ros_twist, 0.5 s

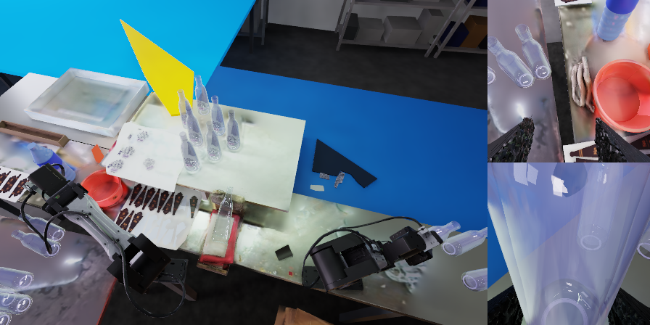R 112 -601 101, 36 -86 -36, -92 -39 1, 62. L 138 572 244, 24 66 -71, 94 -35 0, 51. Camera -180 -20 960, 57 4 -82, 5 -100 -1

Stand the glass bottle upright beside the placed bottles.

right_twist: {linear: {x: -0.090, y: -0.097, z: -0.051}, angular: {x: 0.01, y: -0.01, z: -0.33}}
right_gripper: {position: 0.021}
left_twist: {linear: {x: -0.060, y: 0.111, z: -0.038}, angular: {x: -0.01, y: 0.00, z: 0.33}}
left_gripper: {position: 0.052}
